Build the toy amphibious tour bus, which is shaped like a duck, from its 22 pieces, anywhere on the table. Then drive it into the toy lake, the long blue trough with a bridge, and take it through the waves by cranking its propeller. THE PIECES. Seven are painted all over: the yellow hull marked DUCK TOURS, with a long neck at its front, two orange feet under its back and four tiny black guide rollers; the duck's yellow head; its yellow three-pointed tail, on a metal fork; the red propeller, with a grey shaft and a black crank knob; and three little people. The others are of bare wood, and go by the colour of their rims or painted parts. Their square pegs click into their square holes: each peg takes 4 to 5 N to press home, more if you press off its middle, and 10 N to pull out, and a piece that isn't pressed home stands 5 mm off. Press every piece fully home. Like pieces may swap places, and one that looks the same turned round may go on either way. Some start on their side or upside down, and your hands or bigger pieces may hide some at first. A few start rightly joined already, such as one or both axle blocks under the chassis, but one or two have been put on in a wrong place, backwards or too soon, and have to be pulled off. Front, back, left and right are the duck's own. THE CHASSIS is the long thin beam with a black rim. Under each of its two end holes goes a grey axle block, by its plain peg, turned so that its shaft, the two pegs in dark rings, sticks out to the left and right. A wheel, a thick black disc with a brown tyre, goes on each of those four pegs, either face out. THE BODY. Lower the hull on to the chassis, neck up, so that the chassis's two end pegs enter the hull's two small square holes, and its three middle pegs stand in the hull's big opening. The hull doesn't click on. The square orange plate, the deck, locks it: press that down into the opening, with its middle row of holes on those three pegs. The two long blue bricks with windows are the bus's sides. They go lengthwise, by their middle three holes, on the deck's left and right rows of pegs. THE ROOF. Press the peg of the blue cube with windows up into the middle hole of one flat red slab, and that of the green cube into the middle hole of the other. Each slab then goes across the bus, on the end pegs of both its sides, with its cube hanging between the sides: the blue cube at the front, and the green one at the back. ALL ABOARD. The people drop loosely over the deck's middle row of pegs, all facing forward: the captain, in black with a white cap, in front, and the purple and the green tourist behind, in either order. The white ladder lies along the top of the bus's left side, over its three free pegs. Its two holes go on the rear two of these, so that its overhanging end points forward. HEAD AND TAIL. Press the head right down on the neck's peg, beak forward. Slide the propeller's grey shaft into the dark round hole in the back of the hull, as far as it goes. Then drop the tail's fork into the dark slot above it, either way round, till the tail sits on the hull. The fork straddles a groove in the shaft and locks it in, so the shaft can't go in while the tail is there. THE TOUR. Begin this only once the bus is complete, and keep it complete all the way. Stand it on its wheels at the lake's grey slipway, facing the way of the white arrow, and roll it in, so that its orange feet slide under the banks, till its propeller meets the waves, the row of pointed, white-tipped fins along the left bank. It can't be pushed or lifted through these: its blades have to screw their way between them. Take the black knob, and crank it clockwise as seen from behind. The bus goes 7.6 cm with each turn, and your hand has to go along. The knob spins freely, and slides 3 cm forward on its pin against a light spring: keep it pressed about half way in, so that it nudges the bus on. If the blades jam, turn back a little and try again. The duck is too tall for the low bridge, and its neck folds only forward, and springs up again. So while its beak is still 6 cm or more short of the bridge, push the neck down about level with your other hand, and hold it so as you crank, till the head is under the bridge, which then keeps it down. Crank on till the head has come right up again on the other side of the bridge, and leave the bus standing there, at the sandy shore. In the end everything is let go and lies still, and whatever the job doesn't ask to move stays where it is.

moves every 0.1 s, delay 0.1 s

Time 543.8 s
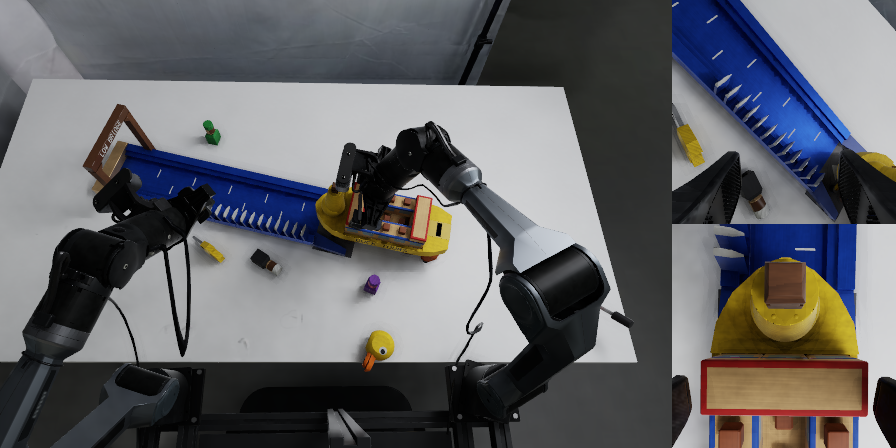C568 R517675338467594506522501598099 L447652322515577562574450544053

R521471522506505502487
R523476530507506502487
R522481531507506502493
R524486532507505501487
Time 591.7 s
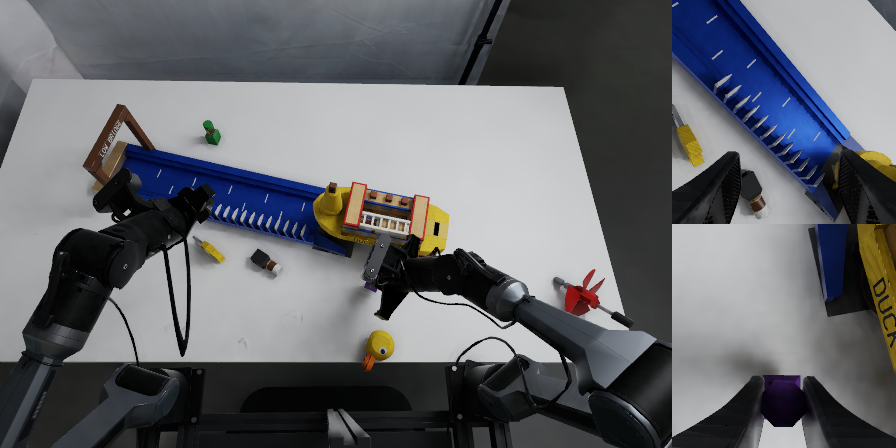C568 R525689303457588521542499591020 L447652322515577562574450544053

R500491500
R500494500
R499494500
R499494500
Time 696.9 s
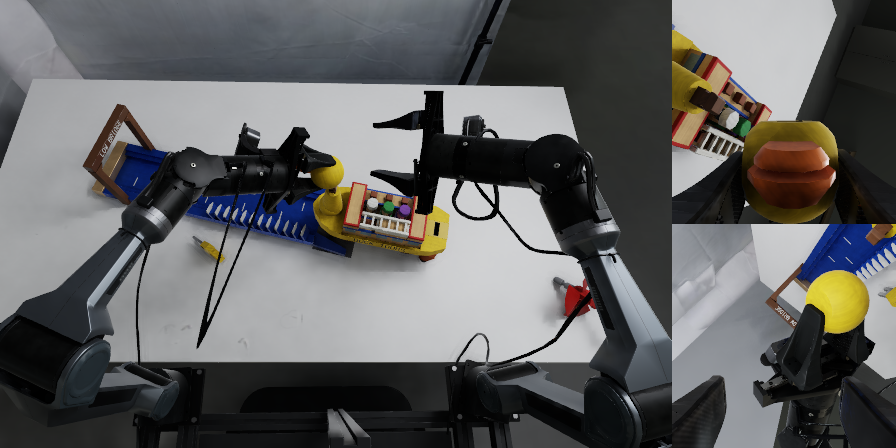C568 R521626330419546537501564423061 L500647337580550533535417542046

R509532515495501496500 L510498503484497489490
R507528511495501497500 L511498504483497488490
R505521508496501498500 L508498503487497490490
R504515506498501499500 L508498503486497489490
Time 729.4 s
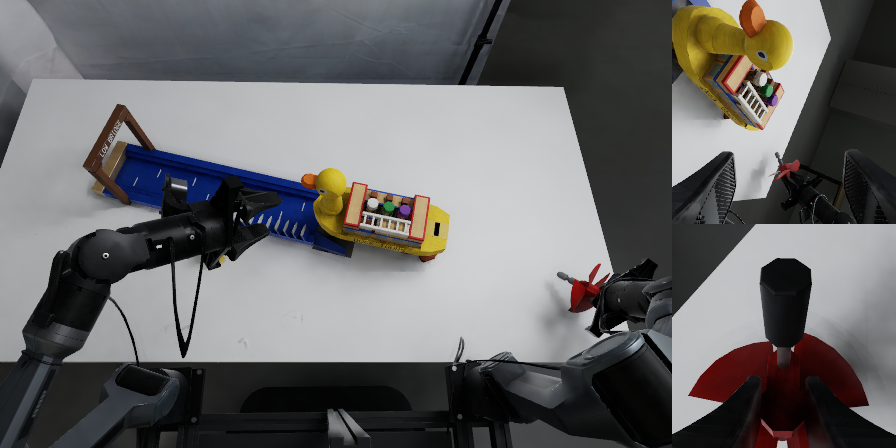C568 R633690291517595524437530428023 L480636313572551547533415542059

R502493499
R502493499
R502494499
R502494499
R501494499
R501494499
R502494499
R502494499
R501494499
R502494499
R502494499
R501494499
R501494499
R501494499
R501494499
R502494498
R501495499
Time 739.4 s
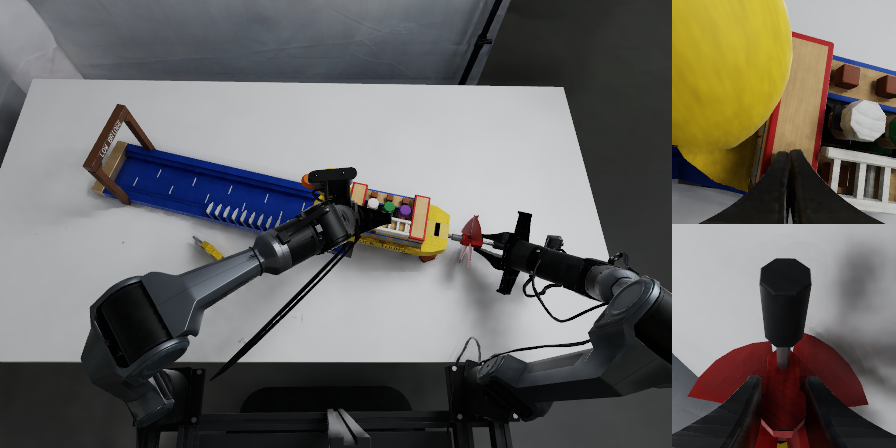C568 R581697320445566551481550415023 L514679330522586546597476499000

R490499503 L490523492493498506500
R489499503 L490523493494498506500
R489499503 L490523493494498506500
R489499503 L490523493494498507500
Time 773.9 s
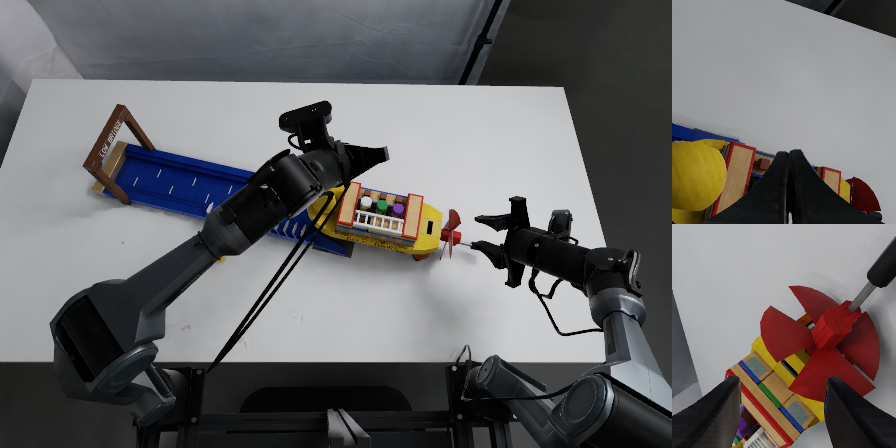C568 R574674319452569555514568428045 L510641342534570562589455502000

R496485504506495491500 L484468513507496493500
R495483504507494490500 L481467513507495493500
R493481505508492489500 L478462514509495492500
R495485504506495491500 L482469512507496493500
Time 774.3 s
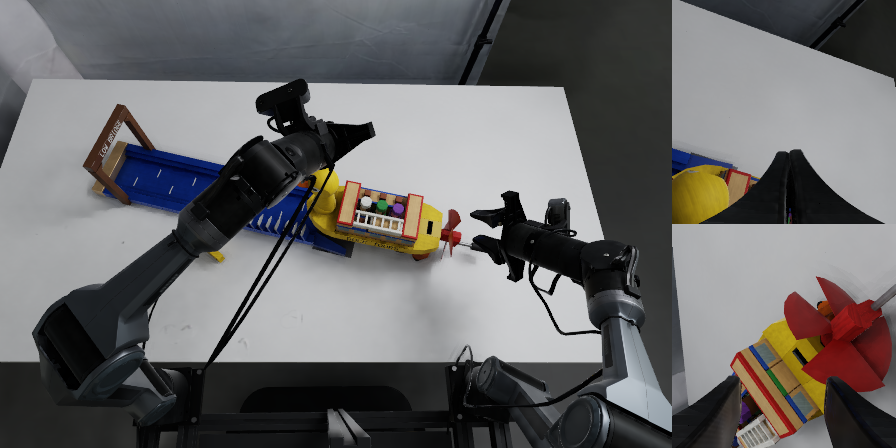C568 R571670319454570555527570434045 L504631345536563569586448503000

R494484504506495491500 L480469510507496494500
R493482505507494491500 L477468510508495494500
R492479506509492490500 L473464510509494493500
R495483505507494492500 L479470508507496494500
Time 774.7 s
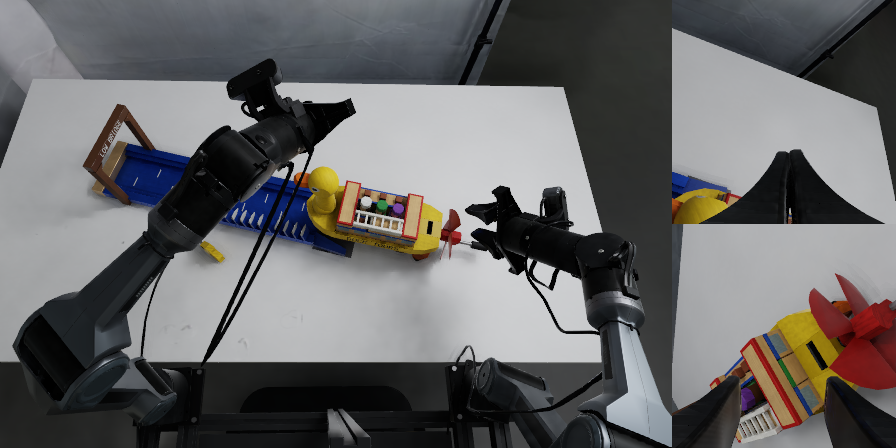C568 R568666321455570555539571441045 L498621348536556574582443503000

R494483505508494491500 L477470507507495495500
R492481505508493490500 L474469506508495495500
R490478506510492490500 L469466506509494494500
R493482505508495492500 L476473505507495495500
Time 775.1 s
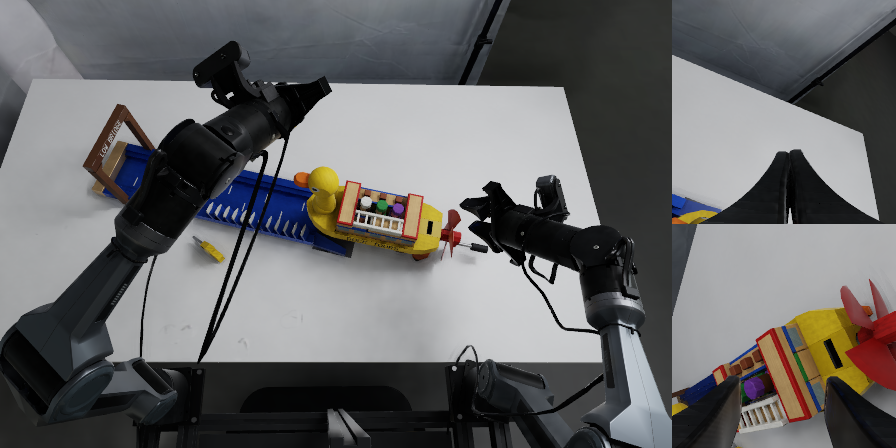C568 R565661322456570556550571450045 L490611349535549580578438504000

R492481505508495492496 L474475503507495496500
R490479506509494492495 L471474503507494496500
R488476507510492491500 L466470501509493495500
R492481505508495493500 L474478502507495496500
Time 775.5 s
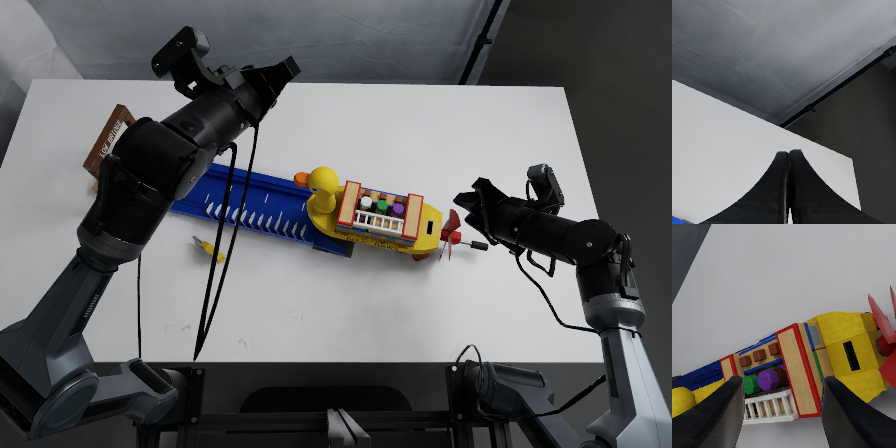C568 R562656323457570557560569460041 L481603349532542585575434504000

R490480505509495493500 L473480500507494497500
R488479506509494493500 L469481499507493498500
R485475508511492492500 L464479497507492497500
R490479507509494494500 L471483499506494498500
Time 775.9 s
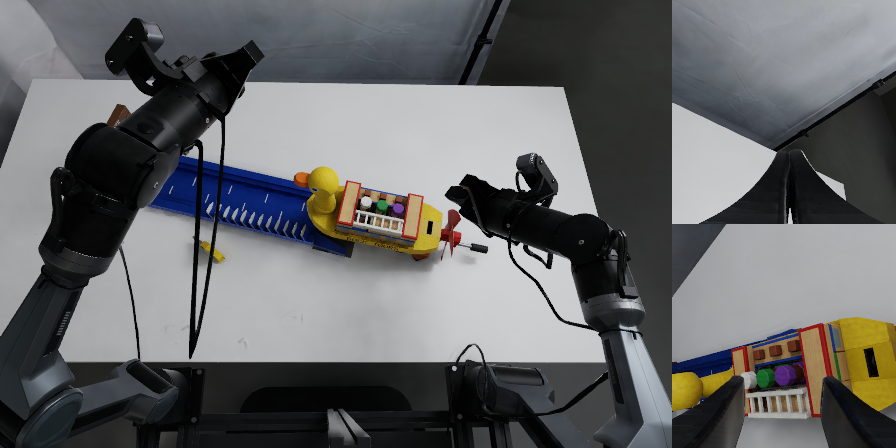C568 R557651324457569558569567471041 L472595348528534590572431504000

R488480507509494494500 L470485497506494498500
R484479508509493493500 L467486495506493498500
R480477509510491492500 L462485492507492498500
R486483508508494494500 L472488494506494499500
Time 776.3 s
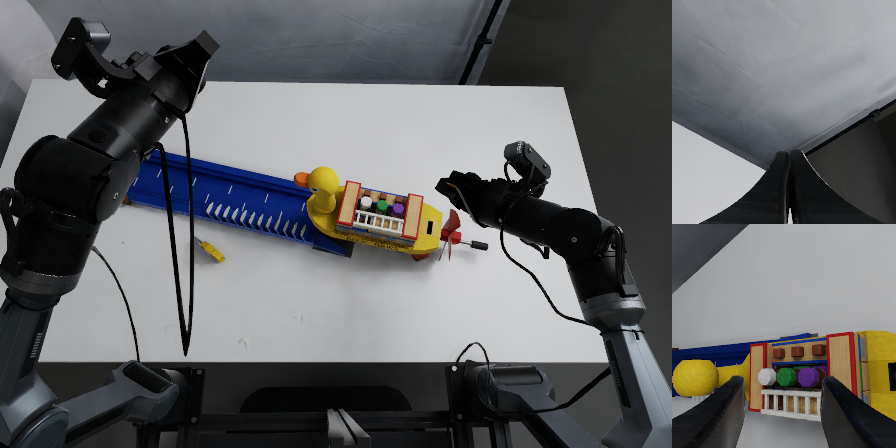C568 R552645326456567559576563484041 L461589345522528594570428505000

R485484508508494495500 L471490492505494499500
R480483509509493494500 L467493490505492499500
R475480511510491494500 L461493487506491499500
R482484510508494495500 L472494491505493500500
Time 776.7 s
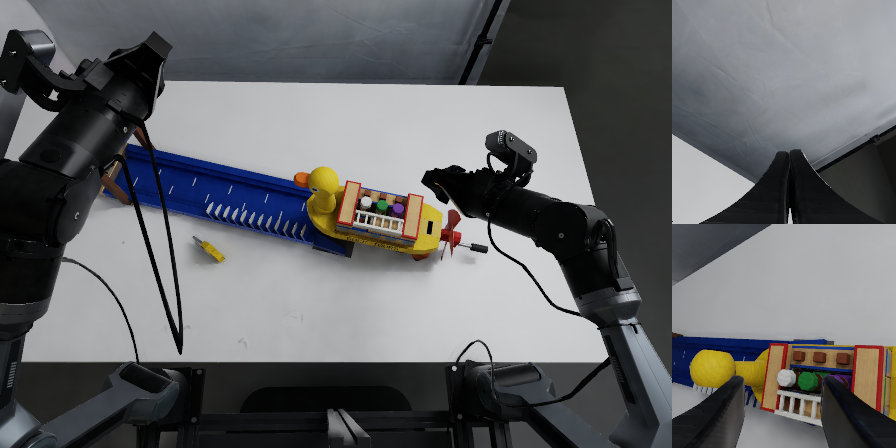C568 R545640328454566560581559497041 L450585341515522596568427507000

R480485510508494495500 L471498489504493500500
R474485510508493495500 L469503487504492501500
R468483511509491494500 L462505483504490501500
R477486509508493496500 L473503488503493500500
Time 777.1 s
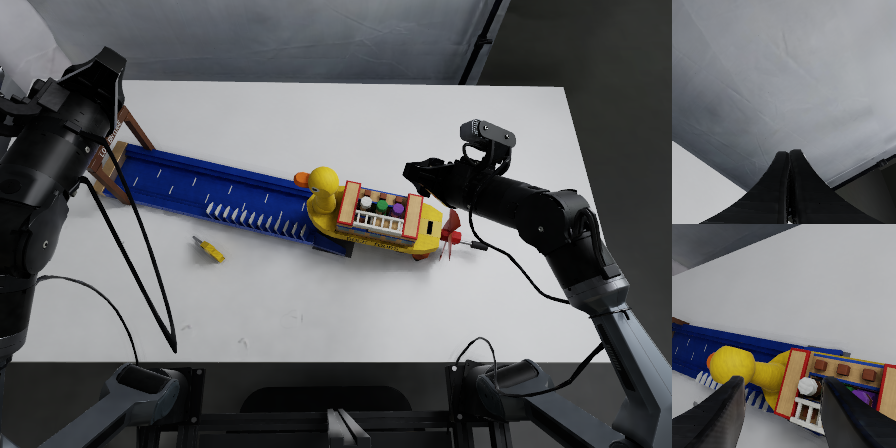C568 R537637330452565559584553510041 L440585335506518598566426510000

R474488508508493496495 L474508488502492501500
R468489508508492496495 L473514486501492501500
R460488509509490495500 L469520483501490501500
R471490508507493497500 L476514488501492501500
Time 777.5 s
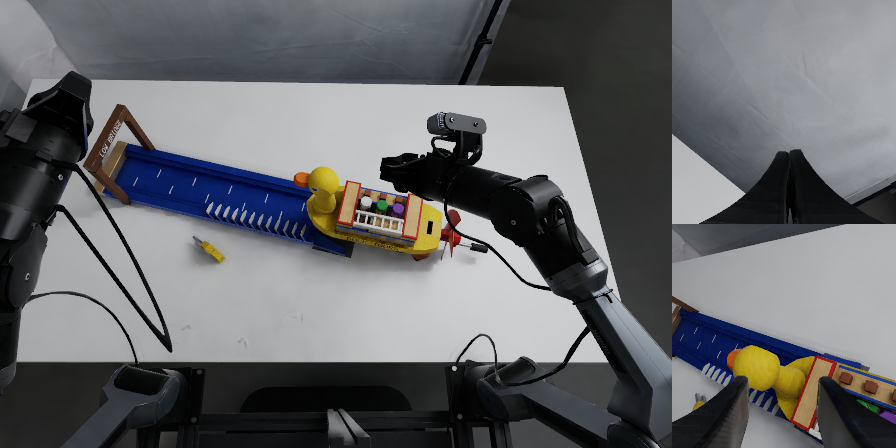C568 R527634332450564558585547522036 L430587329497517599565426515000

R470492507507493497500 L480517489500493501500
R465494506507492496500 L478524489499492502500
R458495506508490496500 L475530486498491502500
R468495505507493497500 L481523491498493501500
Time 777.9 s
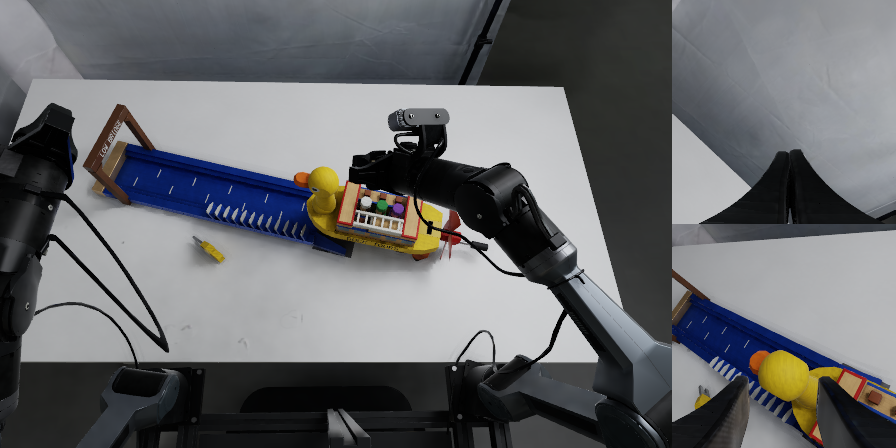C568 R516634333447564556585541534036 L423594324489518598564426521000

R468497503506494498500 L484525493498494501500
R464499502506493497500 L485531493496494501500
R458501502507492497500 L484538492495494501500
R468500502506494498500 L487529495496495501500
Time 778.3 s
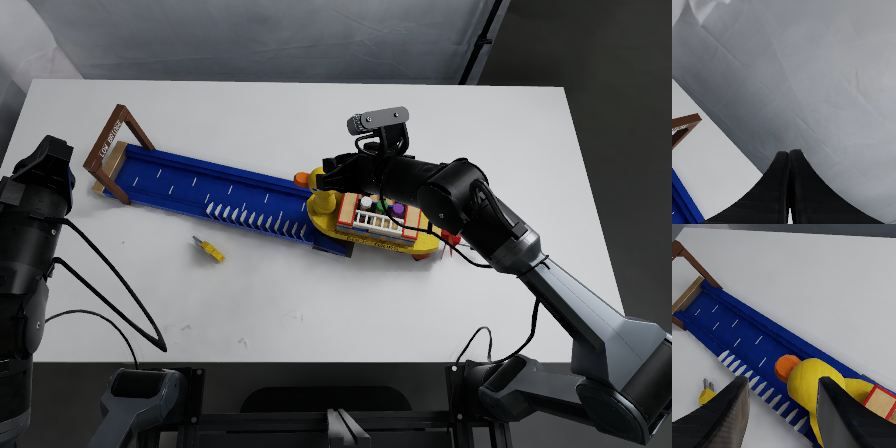C568 R505635333446564554583534543036 L418604319482522596563428529000

R468501500505494498500 L490527497496496501500
R465503499505493498500 L493528498496498501500
R459506497506492497500 L492533497495497501500
R469504499505494498500 L494525498496498501500
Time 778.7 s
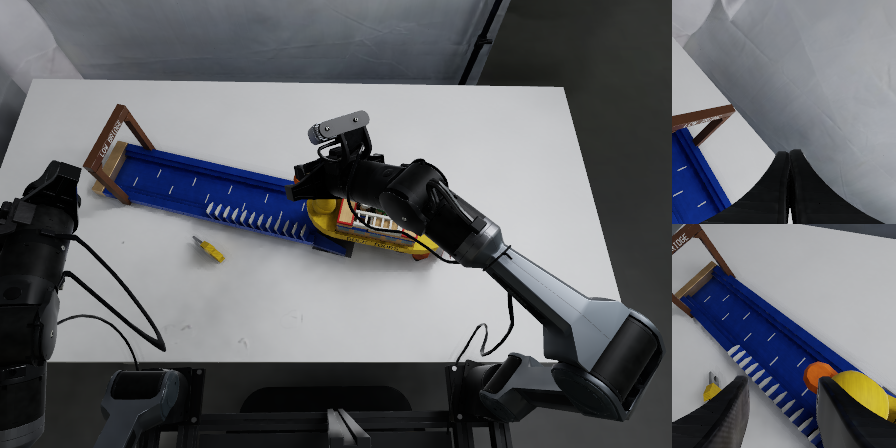C568 R494639332445566551581528552036 L414614317477528593561430536000

R469506497504494498500 L497518499497499500500
R466507496504494498500 L496514500498499501500
R461511494505493498500 L497516500498499501500
R470507495504494499500 L498513501
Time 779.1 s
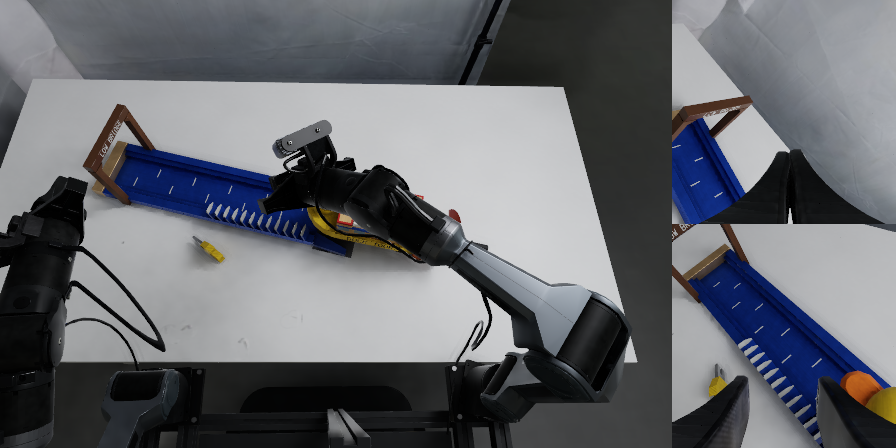C568 R483644331444567549578522559036 L413619315476531592561431539000

R471509495504494499500 L498508502
R469511494504494499500 L499502502
R464515492504493498500 L499501502
R472510493504494499500 L499501502
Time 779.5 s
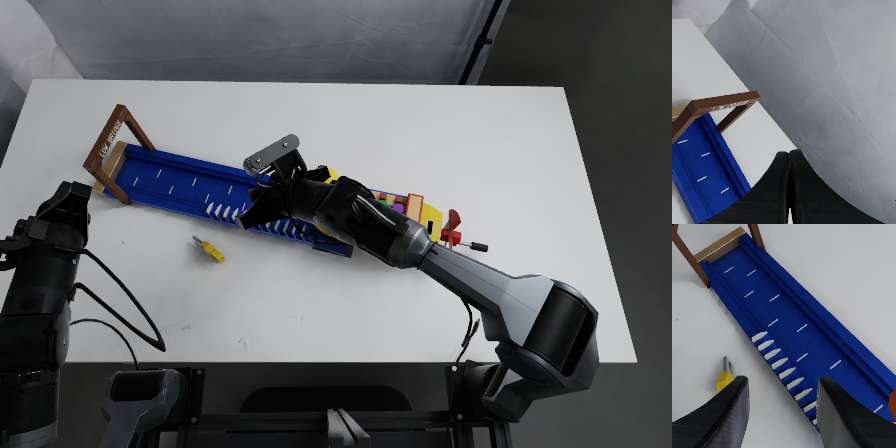C568 R474650328444569546574517565036 L413622315475532591560431540000

R473512493503495499500 L499501502
R472515492503495498500 L499501502
R468519490503494497500 L499501502
R475514491503495499500 L499501502
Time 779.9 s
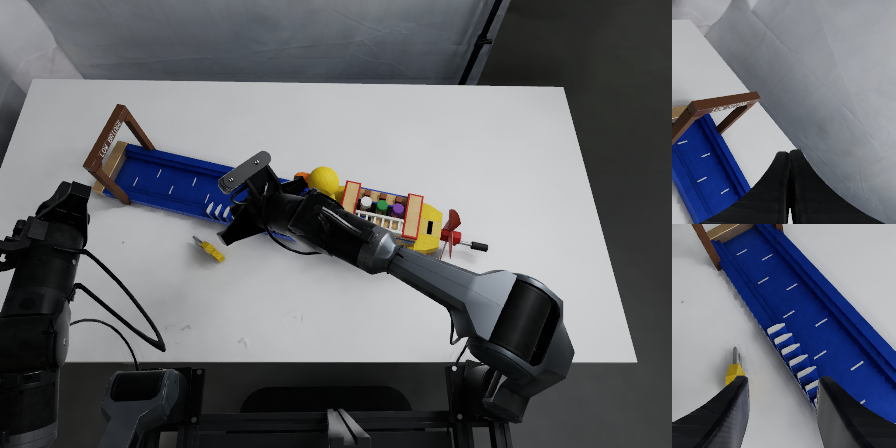C568 R465657325445572543571512570036 L413622315475532591560431540000

R477516492502495499500 L499501502
R476519492502495498500 L499501503
R473524490502494497500 L499501503
R479517491502496499500 L500501503
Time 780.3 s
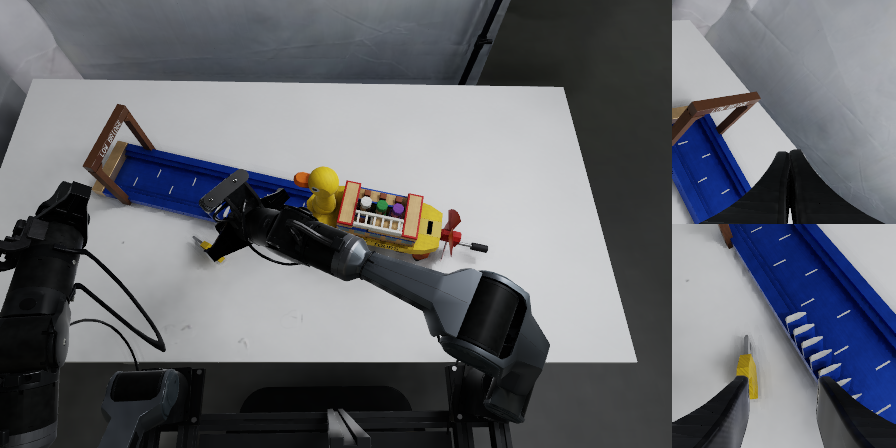C568 R458666322447574540567508574036 L413622315475532591561432540000

R482519492502496498500 L500502503
R482522493502496498500 L499502502
R481528493501496497500 L499502502
R485521494501497499500 L499501502
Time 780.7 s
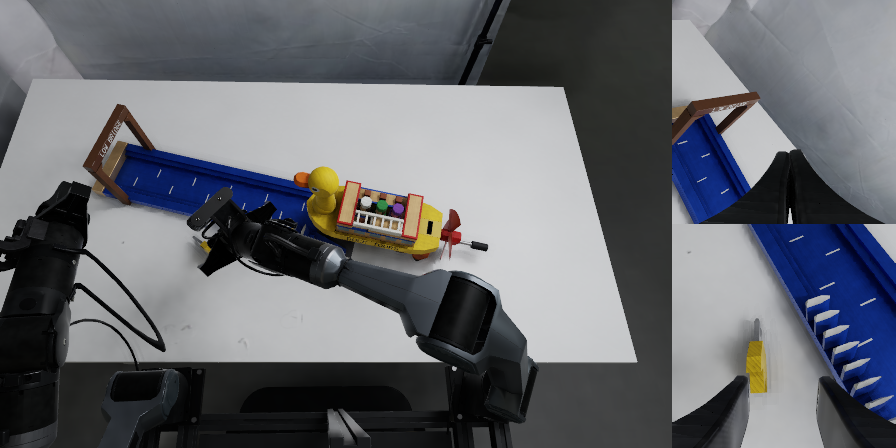C568 R453676319450578538564504577036 L413622315475532591560431540000

R487518494501498499500 L499501503
R489515496501498500500 L499502503
R489514496501498499500 L499502502
R490512496 L500502502
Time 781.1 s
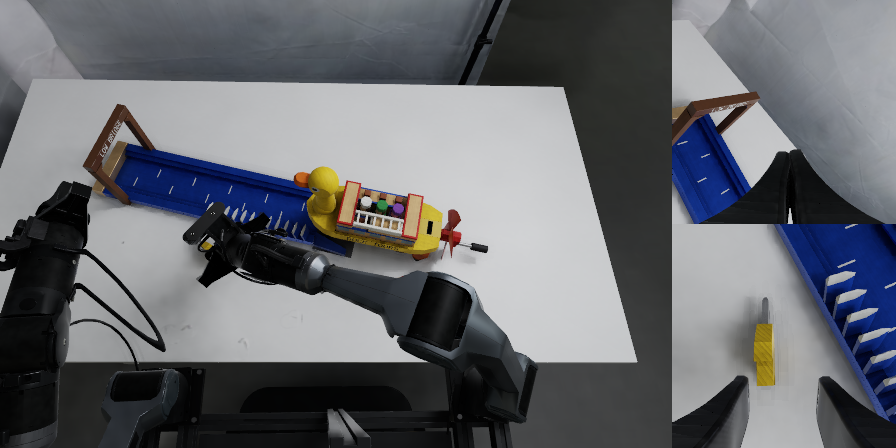C568 R451685317453580536562501579036 L413622315475532592561431540000

R491509497501498500500 L500501502
R493503498 L499501502
R493501499 L499502502
R493500498501499502500 L499502502
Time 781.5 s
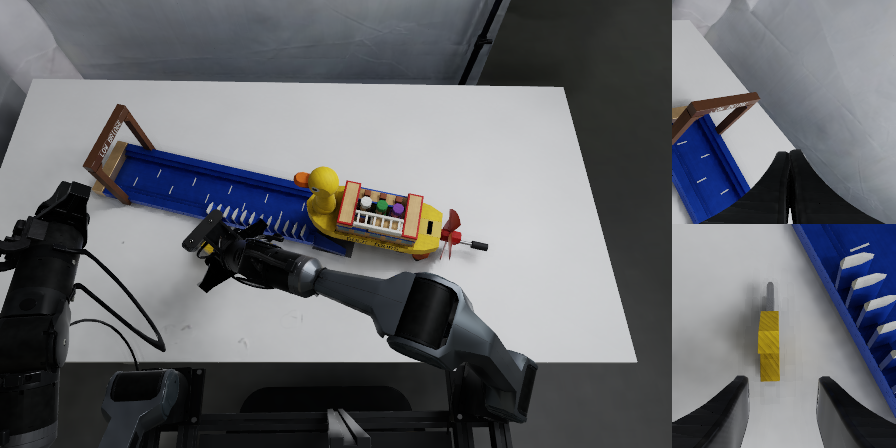C568 R450690316455582535561499579036 L413622315475532592560431540000

R493501498 L499502502
R493502498501498501500 L499502502
R493502498 L499502502
R493501498 L500502503
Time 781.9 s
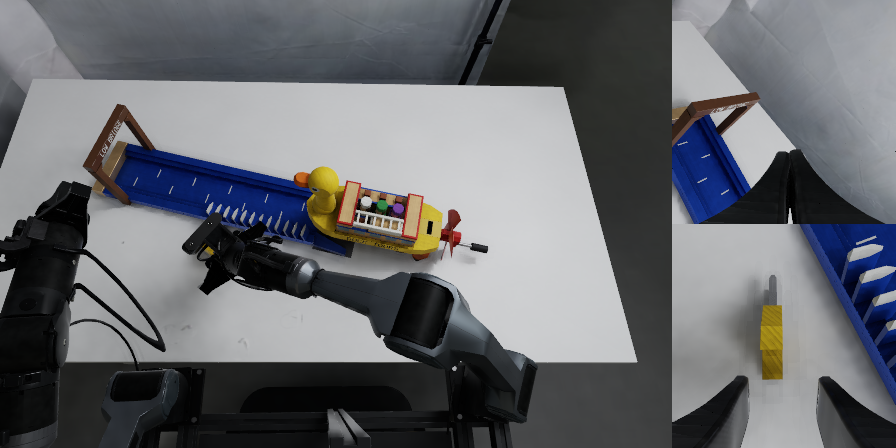C568 R450693316456582535561499580036 L413622315475532592561432540000

R493498498 L500502503
R493495499 L499501502
R494494499 L499502502
R494493500 L499502503
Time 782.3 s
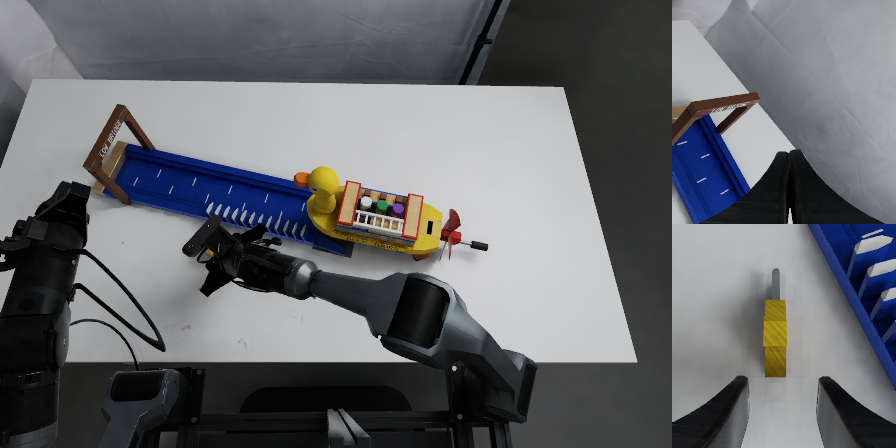C568 R449694315456583535560499580036 L413622315475532592560431540000

R494493500 L500502503
R494493500 L500501502
R494493500 L499502502
R494493500 L499502502
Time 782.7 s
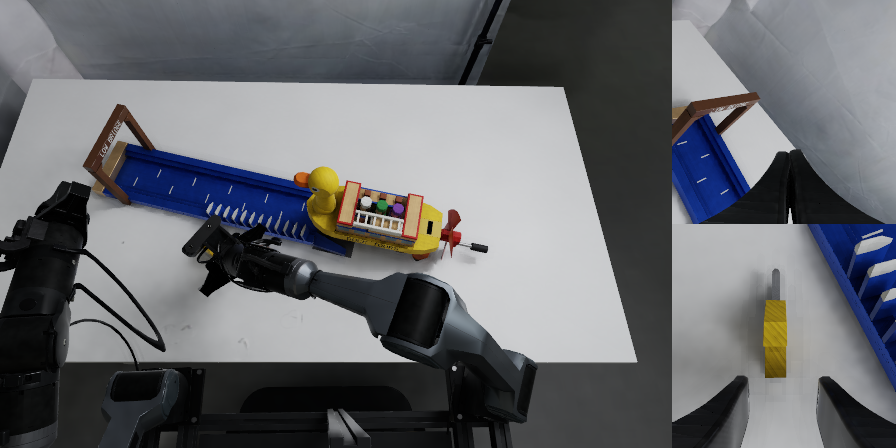C568 R449694315456583535560499580036 L413622315475532592560431540000

R495494500 L499502502
R497496500 L499502503
R499497500 L500502503
L500502503
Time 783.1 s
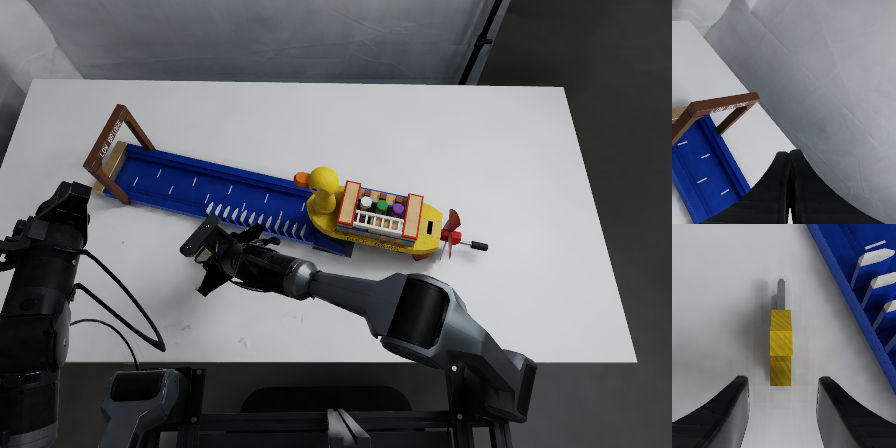C568 R448693315454582535559499581036 L413622315475532592561431540000

L499502502
L499502502
L499502503
L499502503
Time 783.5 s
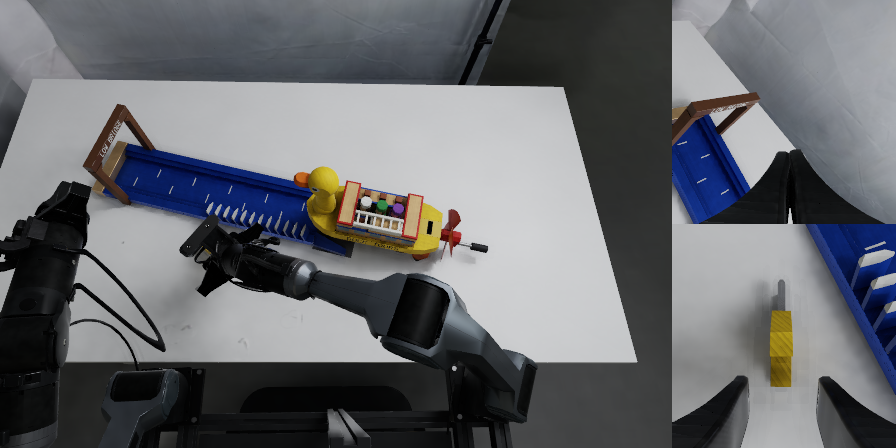C568 R448693315454581535559499580036 L413622315475532592561431540000

L500502502
L500501502
L499502502
L499502502
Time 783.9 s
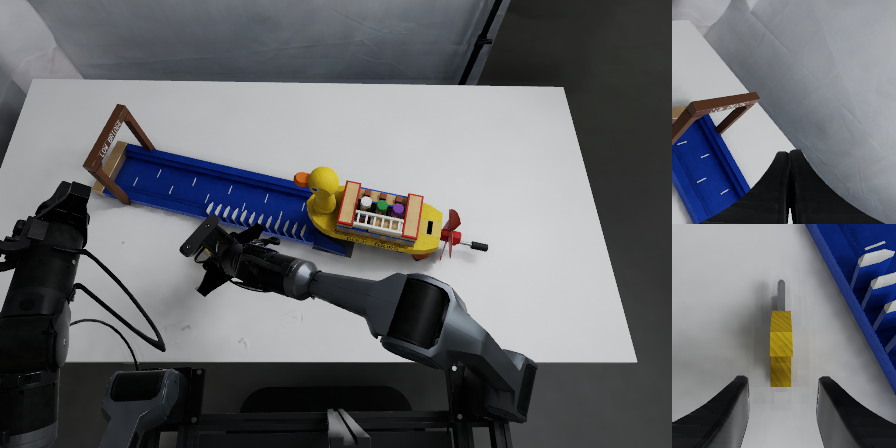C568 R448693315454581535559499580036 L413622315475532592560431540000

L499502502
L499502502
L499502502
L499502502
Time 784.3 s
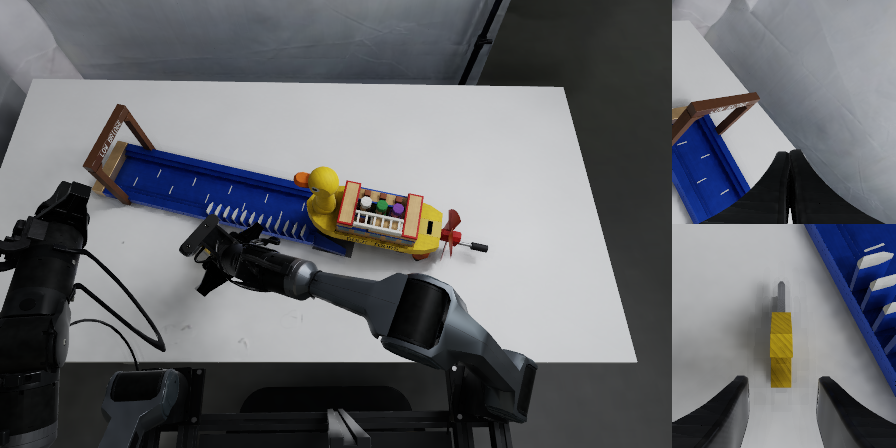C568 R448693315454581535560499580036 L413621315475532592561431540000

L499502503
L499502503
L500502502
L500502502
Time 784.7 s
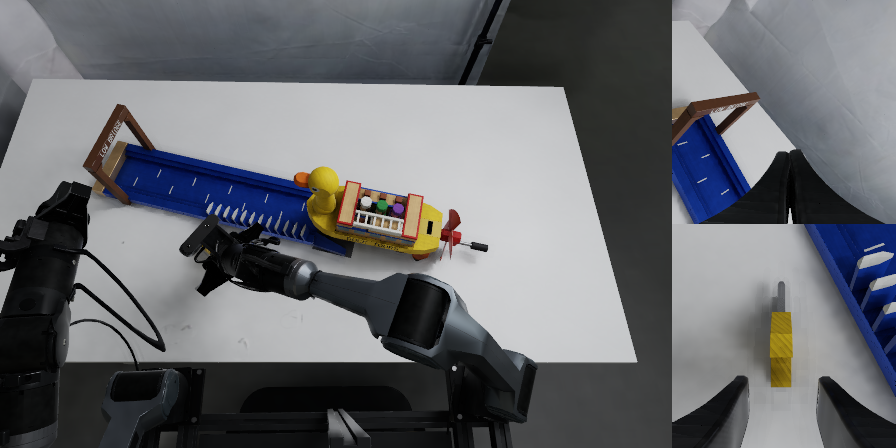C568 R448693315454581535560499580036 L413622315475532592561431540000

L499502503
L499502502
L499502502
L499502502
